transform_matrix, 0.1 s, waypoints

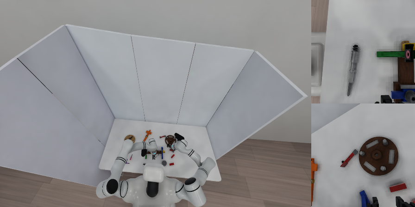R 370 -158 108, 27 21 -94, -42 -85 -31, 40. L 294 5 63, -2 0 -100, 100 1 -2, 0. Camera -51 -41 1334, 63 2 -77, 2 -100 -2
right matrix: 0.867 -0.421 0.265 0.370 -0.478 -0.852 0.212 -0.158 0.137 -0.311 -0.941 0.108; gripper: 0.040
left matrix: -0.011 1.000 -0.023 0.294 1.000 0.011 0.002 0.005 0.003 -0.023 -1.000 0.063; gripper: 0.000

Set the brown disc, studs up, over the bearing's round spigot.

right matrix: 0.890 -0.347 0.297 0.412 -0.389 -0.916 0.094 -0.163 0.239 -0.199 -0.950 0.102; gripper: 0.041
left matrix: -0.008 1.000 -0.024 0.294 1.000 0.008 0.003 0.005 0.003 -0.024 -1.000 0.063
